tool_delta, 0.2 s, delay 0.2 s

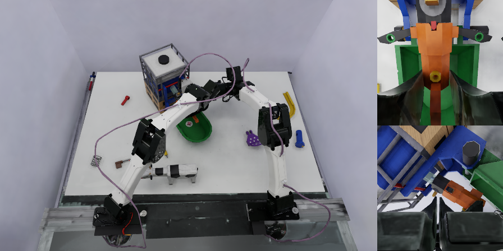R 63 838 687, -82 50 27, 16 66 -73, 0. L 14 868 601, -35 76 55, 85 1 52, 36. Camera 981, 2 86 52, 100 -2 0

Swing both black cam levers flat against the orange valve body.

R502498512500500502500 L507499502499501498464
